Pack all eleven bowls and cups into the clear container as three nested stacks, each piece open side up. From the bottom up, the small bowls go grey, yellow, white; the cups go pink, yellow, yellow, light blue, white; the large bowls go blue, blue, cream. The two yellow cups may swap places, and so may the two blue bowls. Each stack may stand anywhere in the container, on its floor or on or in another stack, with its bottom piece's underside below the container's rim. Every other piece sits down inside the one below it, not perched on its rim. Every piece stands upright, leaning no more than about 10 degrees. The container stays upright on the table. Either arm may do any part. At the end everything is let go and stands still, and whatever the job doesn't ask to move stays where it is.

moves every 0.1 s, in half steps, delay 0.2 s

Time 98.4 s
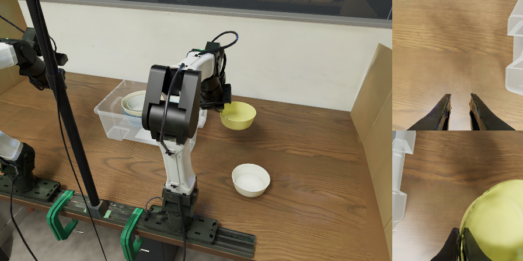C538 R516631451522588543597478496005 L380630475504581559599504488020

R319404548514394503496 L500482500508498492500
R317424550510396505496 L506484498506500492500
R315438548506396504496 L506484500508500492500
R317456552506402504496 L506482500508502492500
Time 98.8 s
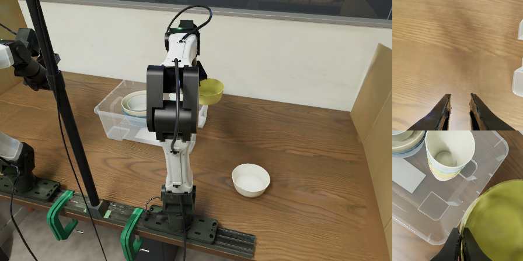C538 R490618459496587550586478545005 L377630475503580560600503492020

R317466556508406506496 L506484498508502492500
R330502561508416506496 L508482500508502492500
R344530565508426508496 L508482500508502494500
R374562567508440508496 L508482500508502494500
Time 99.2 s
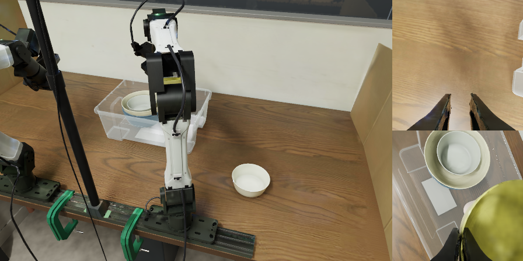C538 R463618470474587541557479579005 L377630475503580559600502492020

R394578566508448508496 L508482500508502494500
R423570552506462506496 L508482500508502494500
R440556541506470506496 L508482500508502494500
R452528529508478508496 L508482500508502494500
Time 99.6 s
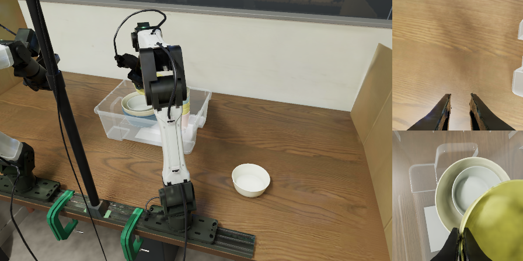C538 R448636482465588533537480591005 L377630475503580559600502492020

R459512522508482508496 L508484500506502494500
R465494510506486508496 L506492500504502494500
R470486502506488508496 L504496502
R470476500506488508496
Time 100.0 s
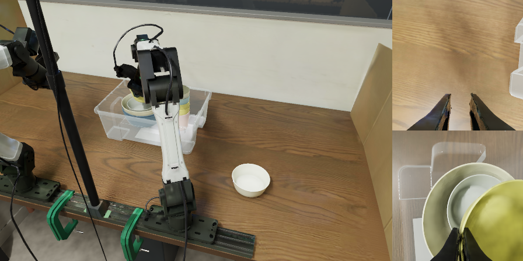C538 R445644486464588532533480592005 L378628475505579562600501491020

R470474498506488508496
R472476496506488508496
R472476496504490508496
R472476496504490508496
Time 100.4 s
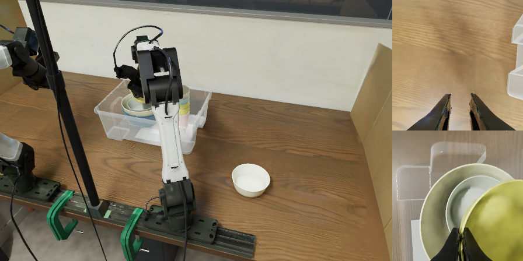C538 R445644486463587533533479592005 L378628475506578562600500491020

R472476496504490508496
R472476496504490508496
R472476496504490508496
R472476496504490508496
R476478499506492506496
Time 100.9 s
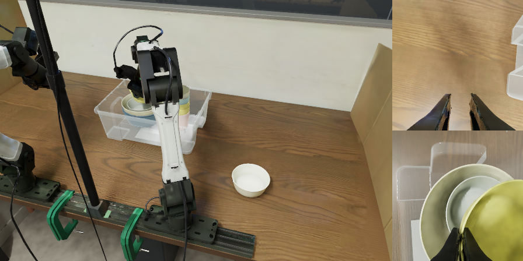C538 R444644486463587532532480592005 L378628475506578562600499491020

R486482501504494504496
R494486502
R498486504
R500490502
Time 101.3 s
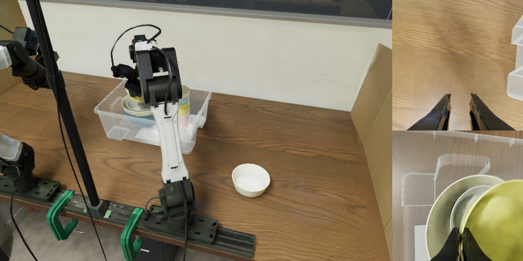C538 R442643486459586532530479593005 L378628475506578562600499491020

R500492500
R500494500
R500494500
R500494500
R500494500
R500494500
R500494500
R500494500
R500494500
R500494502
R500496500
hold
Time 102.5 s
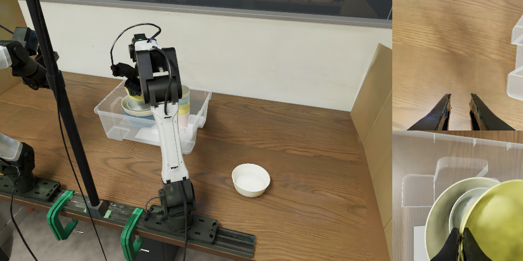C538 R441642486459585532529479593005 L378628475506578562600499491020

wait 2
R500508500
R500518500
R500538500
R502560494
R505576486494500498496
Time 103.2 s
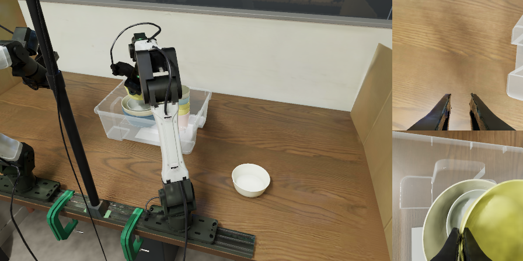C538 R441642488458584535529476593005 L378628475506578562600499491020

R505578486494500498496
R505572486494500498496
R505566486492500498496
R505558486492500498496
